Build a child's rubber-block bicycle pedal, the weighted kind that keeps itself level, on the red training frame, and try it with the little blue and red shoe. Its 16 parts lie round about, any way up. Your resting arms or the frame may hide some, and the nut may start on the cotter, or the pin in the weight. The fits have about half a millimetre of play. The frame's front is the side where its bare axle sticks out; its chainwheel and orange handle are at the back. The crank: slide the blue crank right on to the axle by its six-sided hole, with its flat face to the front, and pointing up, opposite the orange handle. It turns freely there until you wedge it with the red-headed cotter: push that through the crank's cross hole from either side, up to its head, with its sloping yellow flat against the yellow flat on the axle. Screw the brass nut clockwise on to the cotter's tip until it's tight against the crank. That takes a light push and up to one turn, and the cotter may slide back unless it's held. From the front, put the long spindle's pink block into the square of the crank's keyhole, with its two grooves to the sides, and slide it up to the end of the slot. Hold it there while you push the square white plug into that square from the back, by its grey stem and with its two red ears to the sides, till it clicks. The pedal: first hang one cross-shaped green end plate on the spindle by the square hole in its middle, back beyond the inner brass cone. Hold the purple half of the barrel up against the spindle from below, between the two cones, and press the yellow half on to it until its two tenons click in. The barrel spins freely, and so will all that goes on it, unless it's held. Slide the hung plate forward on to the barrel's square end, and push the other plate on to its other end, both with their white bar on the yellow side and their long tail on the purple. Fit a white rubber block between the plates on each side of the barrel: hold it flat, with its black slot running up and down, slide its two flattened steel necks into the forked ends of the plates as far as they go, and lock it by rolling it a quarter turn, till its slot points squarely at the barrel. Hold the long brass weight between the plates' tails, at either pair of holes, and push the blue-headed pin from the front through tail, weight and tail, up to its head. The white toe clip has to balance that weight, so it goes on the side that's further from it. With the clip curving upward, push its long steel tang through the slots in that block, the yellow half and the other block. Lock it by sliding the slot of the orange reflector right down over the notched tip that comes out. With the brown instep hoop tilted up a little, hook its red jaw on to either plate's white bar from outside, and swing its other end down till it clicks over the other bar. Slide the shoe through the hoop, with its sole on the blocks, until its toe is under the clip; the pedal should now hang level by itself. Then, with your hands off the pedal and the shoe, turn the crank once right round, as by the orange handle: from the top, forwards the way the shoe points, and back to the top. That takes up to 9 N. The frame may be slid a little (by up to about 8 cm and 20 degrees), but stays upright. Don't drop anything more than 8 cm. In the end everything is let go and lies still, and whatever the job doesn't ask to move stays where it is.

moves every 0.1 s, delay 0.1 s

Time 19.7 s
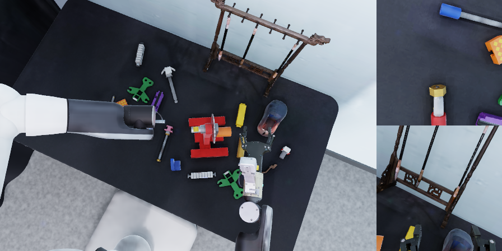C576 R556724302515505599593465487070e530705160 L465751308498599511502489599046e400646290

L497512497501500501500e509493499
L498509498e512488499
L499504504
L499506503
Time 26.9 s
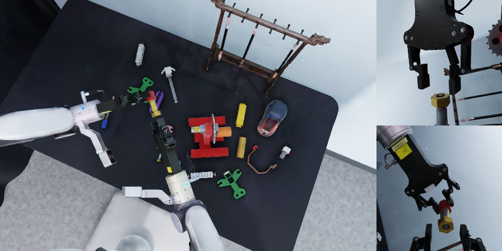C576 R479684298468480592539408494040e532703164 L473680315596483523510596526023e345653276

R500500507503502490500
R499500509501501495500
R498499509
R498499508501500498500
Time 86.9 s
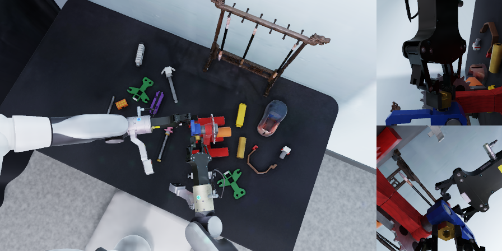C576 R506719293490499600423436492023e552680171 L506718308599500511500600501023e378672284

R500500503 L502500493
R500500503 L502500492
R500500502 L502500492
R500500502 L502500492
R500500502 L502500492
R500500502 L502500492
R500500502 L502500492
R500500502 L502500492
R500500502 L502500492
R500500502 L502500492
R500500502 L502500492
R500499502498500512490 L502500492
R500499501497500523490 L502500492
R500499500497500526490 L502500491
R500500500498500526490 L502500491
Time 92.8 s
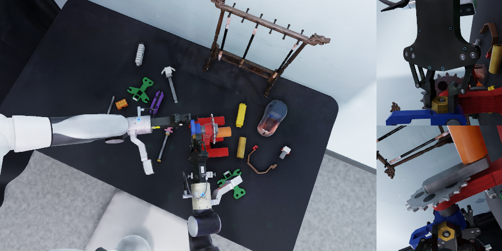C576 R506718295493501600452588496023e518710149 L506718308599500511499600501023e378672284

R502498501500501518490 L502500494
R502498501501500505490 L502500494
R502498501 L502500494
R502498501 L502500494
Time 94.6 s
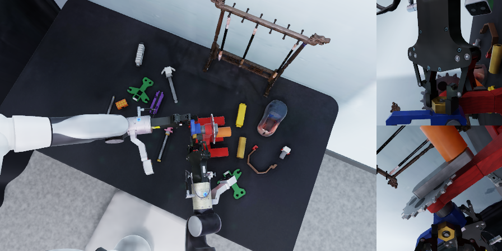C576 R506718295492500600436577495028e507714149 L506718308599500511499600501023e378672284

R501502499 L502500494
L502500494
L502500494
L502500494
R501500500501501486500 L502500494
R501500500502501472500 L502500494
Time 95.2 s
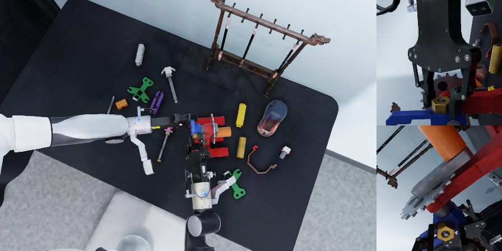C576 R506719295493500600439579495033e506714149 L506718308599500511500600501023e378672284

R499498501503500468500e509498500 L502500494
R499497501503499468500e509498501 L502500494
R500497501503500468500 L502500494
R501498500503500468500 L502500494
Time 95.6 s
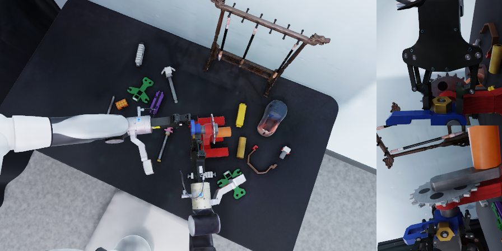C576 R506719295493501600481598498033e510713149 L506718308599500511500600501023e378672284

R499498500503500468500 L502500494
R499498501503500467500 L502500494
R499497501504499467500 L502500494
R500497501504499468500 L502500494
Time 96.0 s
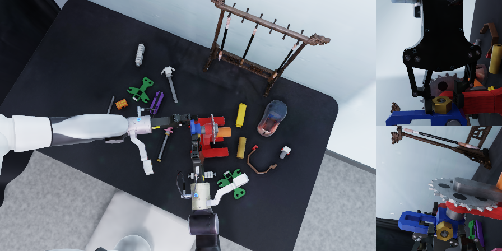C576 R506719295494500600528596502033e516711149 L506718308599500511500600501023e378672284

R501499501503500468500 L502500494
R500499501502501467500 L502500494
R500499501503500467500 L502500494
R500497501503500468500 L502500494
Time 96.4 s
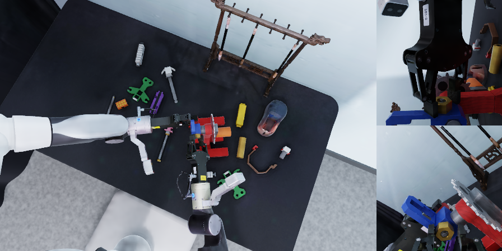C576 R506718295494499600569572505033e522708151 L506718308599500511500600501023e378672284

R501499501503501468500 L502500494
R500498500503500468500 L502500494
R500499501503500468500 L502500494
R501498501503500467500 L502500494
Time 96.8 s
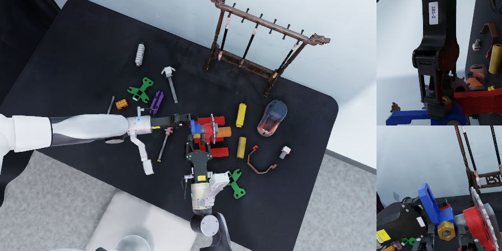C576 R506718295493498600595532507033e528705152 L506718308599500510500600501023e378672284

R500498501503500467500 L502500494
R501498501503500467500 L502500494
R500498501503500468500 L502500494
R501498501503501468500 L502500494
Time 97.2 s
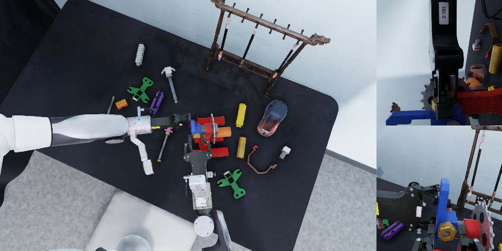C576 R506718295492498600598483507033e532702154 L506718308599500510500600501023e378672284

R501498501503501468500 L502500494
R500497501504500468500 L502500494
R499496500504500468500 L502500494
R500498500503500468500 L502500494
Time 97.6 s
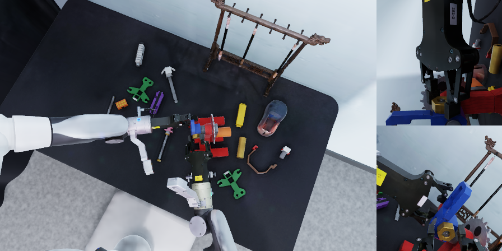C576 R506718295492498600580440505033e536700156 L506718308599500510500600501023e378672284

R500497501502500481500 L502500494
R500496501501500495500 L502500494
R499497501501500500467 L502500494
R499497500501500500467 L502500494
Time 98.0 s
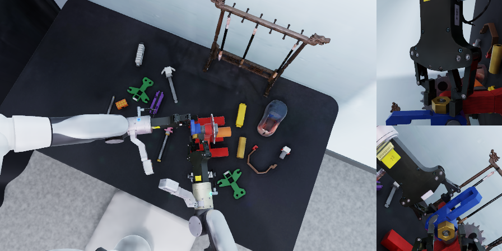C576 R506718295492498600564424504028e538698157 L506718308599500510500600501023e378672284

R499497501501500500478 L502500494
R500498501501500500478 L502500494
R500498501501500500478 L502500494
R500498501 L502500494
R500498501 L502500494
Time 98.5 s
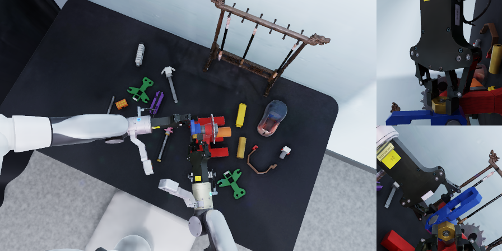C576 R506718295492498600564424503023e538698156 L506718308599500510500600501023e378672284

R500498501 L502500494
R500498500 L502500494
R500498500 L502500494
R500498501 L502500494
R500498501 L502500494
R500498500 L502500494
R500498500 L502500494
R500498501 L502500494
R500498501 L502500494
R500498500 L502500494
R500498500 L502500494
R500499500499500506490 L502500494
R499500500499500513490 L502500494
R499500500499500518490 L502500494
R499501500499499519490 L502500494
R499501500498499519490 L502500494
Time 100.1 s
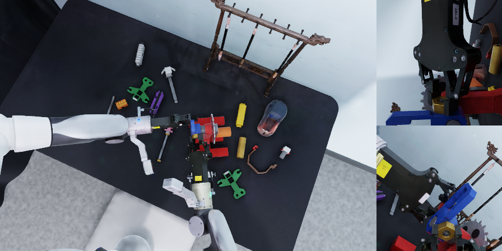C576 R506718295492497600578437505023e536699156 L506718308599500510500600501023e378672284

R499501500498500520490 L502500495
R499500500498500520490 L502500495
R499500500498499519490 L502500495
R499500500498499519490 L502500495
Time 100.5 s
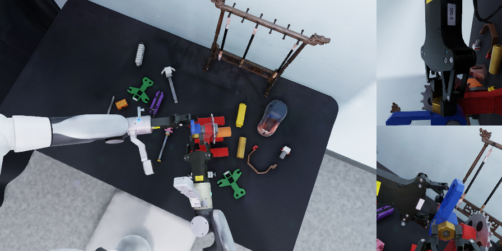C576 R506718295492498600592462506023e534701155 L506718308599500510500600501023e378672284

R498500500498500520490 L502500495
R498500500498500520490 L502500495
R498500500499500520490 L502500495
R498500500499500518490 L502500495
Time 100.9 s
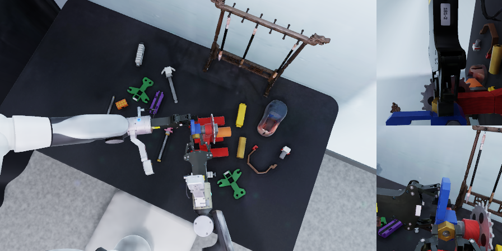C576 R506718295493498600599489507023e532702154 L506718308599500510500600501023e378672284

R498500500499499517490 L502500495
R498500500499499510490 L502500495
R498500500500500503490 L502500495
L502500495
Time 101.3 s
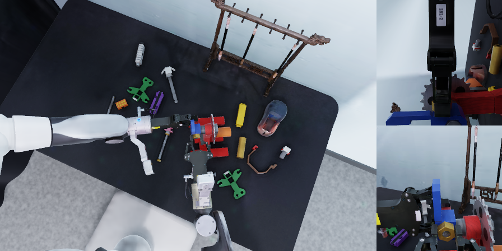C576 R506718295493498600600506507024e530703153 L506718308599500510500600501023e378672284

L502500495
L502500495
L502500495
L502500495
L502500495
L502500495
L502500495
L502500495
L502500495
L502500495
R499501500 L501500497
R499501501 L500500500500500500490
R499501501500500500514 L500500500500500500514
R499501501500500500512 L500500499500500500509
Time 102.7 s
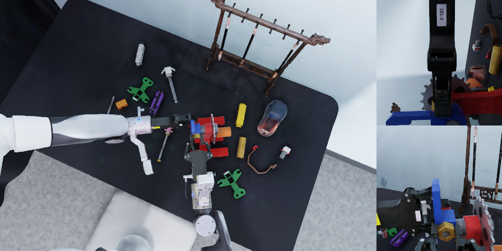C576 R506718295493497600600506507024e530704154 L506718308599500510500600501023e378672284

R499501500500500500510 L500500499500500500507
R500503499 L498501505
R501503499 L498502505
R500503499 L498502505
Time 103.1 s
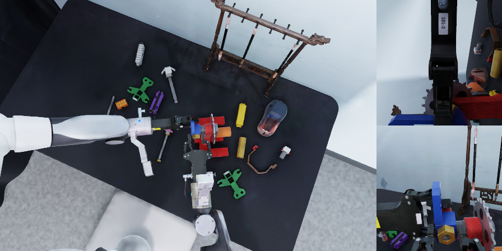C576 R506718295493497600600506507034e530704154 L506718306600500509500600501031e378672284

R500502499 L498501505
L498501504
L498501503
L499501502
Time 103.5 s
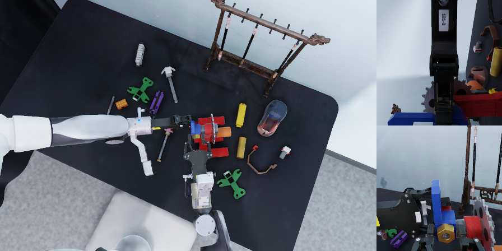C576 R506718295493497600600506507034e530704154 L506718307600500510500600501031e378672284

hold
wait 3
R500500494 L494500499
R501500489 L489500499
R502500482 L485502497497498498500
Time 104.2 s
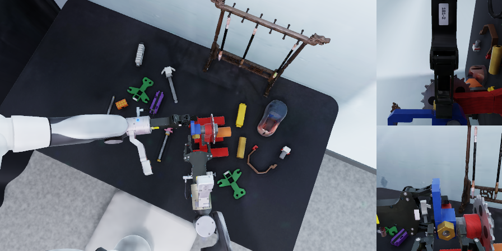C576 R506719294493497600600506507034e530703152 L504718307599500510499600501031e377672284

R503499477 L483503496494496497500
R502500475 L482507494489492495500
R502501476 L482507494486490493500
R502500486 L484513490482487491500
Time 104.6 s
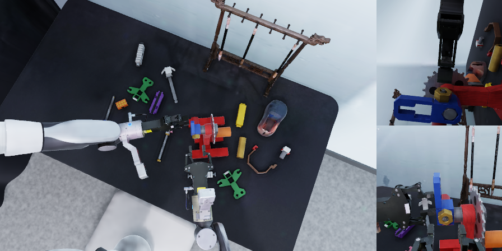C576 R506719285493497600600507507034e532700146 L497720307598497519505599490031e372674282

R501500495 L486514491479484490500
R501497500 L489517487476484489500
R500498501 L490516487476483489500
R500498501 L491517487476483489500
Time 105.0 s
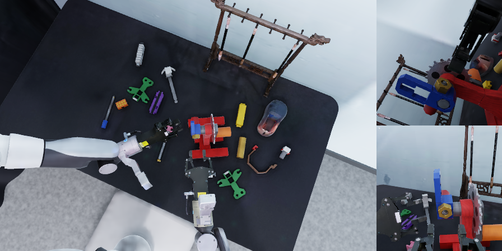C576 R507719282493498600600507507034e533699143 L491726305590493544524590464031e369683276

R500498501 L491517487476483488500
L491518488476482488500
L492518487476482489500
L493517487476482489500
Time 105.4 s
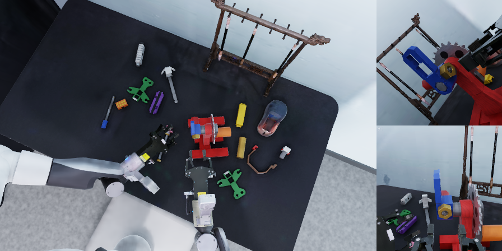C576 R507719283493497600600507507034e533699143 L486733302574499567549569447031e370694267

L493517488477482489500e506527468
L492518488477482489500e506527464
L490519488476481488500
L490518489476481488500
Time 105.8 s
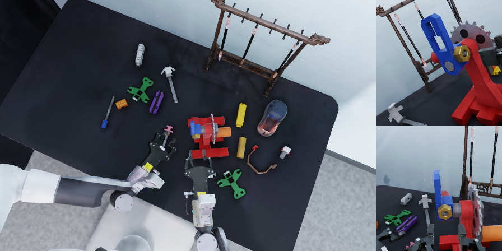C576 R507719283493497600600507507034e533699143 L482741298555515582572541444031e373704255

L491518489477481489500
L491516489479482490500e510518461
L492514489481483490500e509517458
L491514490483485492500
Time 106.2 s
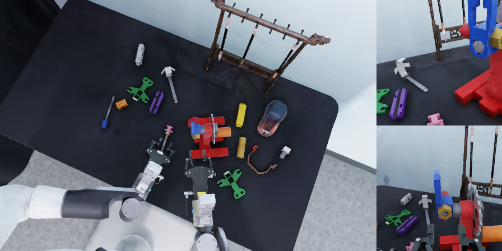C576 R507719283493497600600506507034e533699143 L478748295536535586589514457031e377711243

L492511492486487493500
L497505496493493496500e504505481
L500501498498498498500e501503487
hold
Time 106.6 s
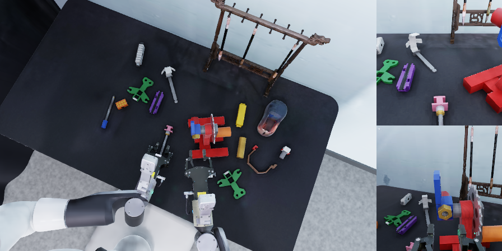C576 R507719283493497600600506507034e533699143 L476752292528546584595501468031e380714234

hold
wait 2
L502502508
L504505515
L504505515
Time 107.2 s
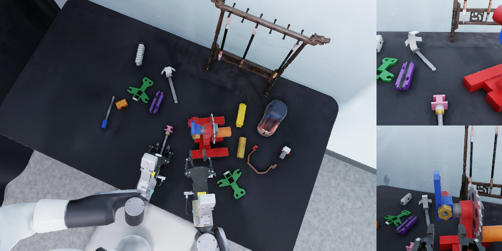C576 R507719283493497600600506507034e533699143 L476754293528546584595500468031e380714233

L504503513e507502492
L504504511e506503489
L501507507
L501505506
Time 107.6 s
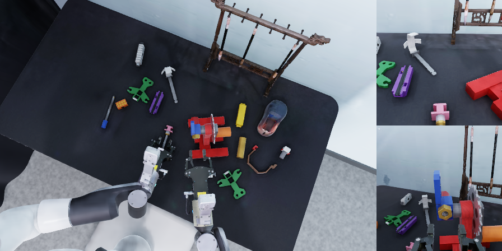C576 R507719283493497600600506507034e533699143 L478755298528546584595500469031e382714232

L502503507
L503502508
L503502508
L503501507e504501497
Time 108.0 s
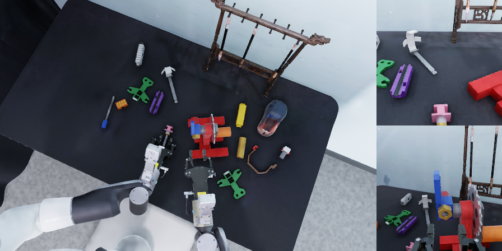C576 R507719283493497600600506507034e533699143 L478757301528546584595501469031e383714232

L502500504e503501496
hold
hold
hold
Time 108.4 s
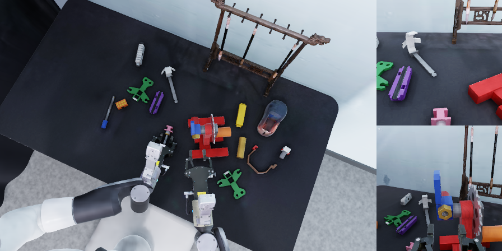C576 R507719283493497600600506507034e533699143 L479757302528546584595500469031e384715231

hold
L499500500499500500469
L499500500499500499468
L500499500500500499480
L500500501500500500493
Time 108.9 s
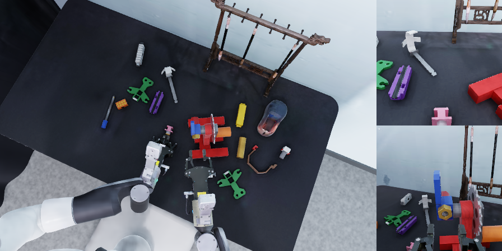C576 R507719283493497600600506507034e533699143 L479757302528546584595500469007e384715231

L500500500500500500493
L500500500500500500493
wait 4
R509504500498496494500 L500495500
R517508500496492488500 L500489500
R530512501495489482500 L499481497
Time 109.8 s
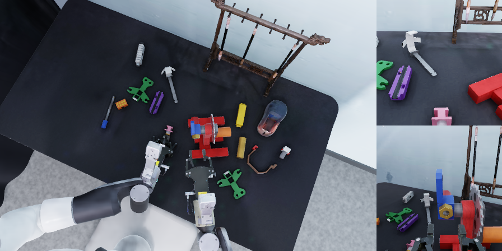C576 R508720283489499599599502511034e535697144 L479756302528547584595500469007e384715231

R533513501494486479500 L498476495
R539514501494484476500 L497478491
R541514501494483474500 L496481488e495502485
R543514502493483473500 L497490491e497502484
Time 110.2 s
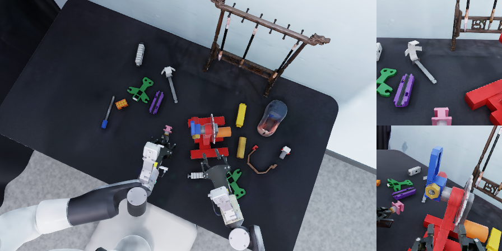C576 R519726282469514594590474534034e544688147 L478748299528546584595500469007e382715230

R541512502493483473500 L499497496
R541510503494483474500
R540511503494483474500
R539509504494483474500
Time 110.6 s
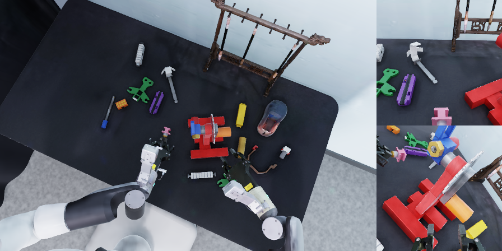C576 R534733282455539580563449559034e550682155 L477746298528546584595500469007e382715227

R536508504494482475500 Le502501491
R536508504494482475500 Le502501490
R535508505494482475500 L500501498
R534507505494482475500
